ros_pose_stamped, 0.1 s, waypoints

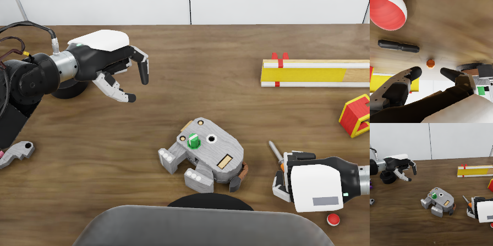R 397 -154 28, 68 30 -67, -39 92 1, 33, tips -5 115 184, -5 167 179, -14 122 115, -33 124 111, -52 127 109. L 532 128 120, -25 -53 -81, 84 -53 8, 28, tips 9 118 180, 8 166 176, 17 123 114, 36 124 110, 55 127 108. Camera -5 -6 864, 52 5 -85, 0 -100 -6
right_pose: {position: {x: 0.3973, y: -0.1541, z: 0.0279}, orientation: {x: -0.179, y: 0.895, z: 0.086, w: 0.400}}
right_gripper: {position: 0.0331}
right_thumb: {thumb_x: -0.0055, thumb_y: 0.1147, thumb_z: 0.1837}
right_index: {index_x: -0.0047, index_y: 0.1666, index_z: 0.1789}
right_middle: {middle_x: -0.0141, middle_y: 0.1222, middle_z: 0.1147}
right_ring: {ring_x: -0.0333, ring_y: 0.1241, ring_z: 0.1113}
right_little: {little_x: -0.0522, little_y: 0.1274, little_z: 0.1088}
left_pose: {position: {x: 0.5318, y: 0.1284, z: 0.1200}, orientation: {x: 0.840, y: 0.448, z: -0.247, w: 0.182}}
left_gripper: {position: 0.0281}
left_thumb: {thumb_x: 0.0093, thumb_y: 0.1185, thumb_z: 0.1800}
left_index: {index_x: 0.0075, index_y: 0.1656, index_z: 0.1762}
left_middle: {middle_x: 0.0172, middle_y: 0.1234, middle_z: 0.1143}
left_ring: {ring_x: 0.0356, ring_y: 0.1239, ring_z: 0.1103}
left_little: {little_x: 0.0549, little_y: 0.1271, little_z: 0.1075}

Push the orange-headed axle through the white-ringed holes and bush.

right_pose: {position: {x: 0.4062, y: -0.1504, z: 0.0194}, orientation: {x: -0.178, y: 0.895, z: 0.086, w: 0.400}}
right_gripper: {position: 0.0395}
right_thumb: {thumb_x: -0.0055, thumb_y: 0.1156, thumb_z: 0.1835}
right_index: {index_x: -0.0046, index_y: 0.1659, index_z: 0.1787}
left_pose: {position: {x: 0.5317, y: 0.1276, z: 0.1202}, orientation: {x: 0.842, y: 0.443, z: -0.248, w: 0.180}}
left_gripper: {position: 0.0361}
left_thumb: {thumb_x: 0.0093, thumb_y: 0.1201, thumb_z: 0.1794}
left_index: {index_x: 0.0075, index_y: 0.1648, index_z: 0.1760}
